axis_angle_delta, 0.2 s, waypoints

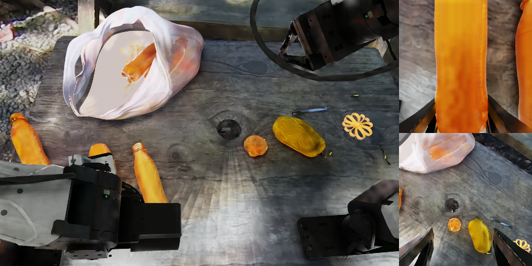R 228 -186 267, 48 28 -83, 50 -87 -1, 65. L 63 133 38, 37 16 -91, 25 -96 -7, 48. Camera -83 -1 550, 51 -7 -86, -7 -100 3

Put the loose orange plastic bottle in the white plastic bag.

right position: 0.0 0.0 0.0; rotation: 0.57 0.82 0.06 0.1; gripper: 6.6
left position: 3.4 1.0 5.6; rotation: 0.11 -0.08 -0.99 8.0; gripper: 3.7
